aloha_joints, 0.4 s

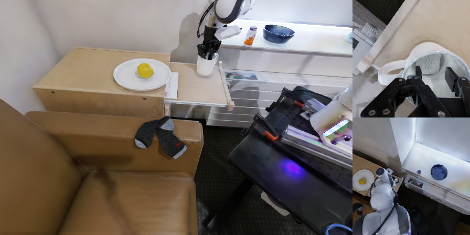R joints -21 35 14 -119 -18 152 12, 579 -58 -2, 0 0 -100, 12 99 0, 44. Camera 107 628 417, 48 -50 -72, -68 -73 5
[-0.361, 0.619, 0.242, -2.069, -0.308, 2.660, 0.212, 0.50]

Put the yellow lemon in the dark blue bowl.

[-0.417, 0.467, 0.319, -2.098, -0.253, 2.535, 0.177, 0.50]
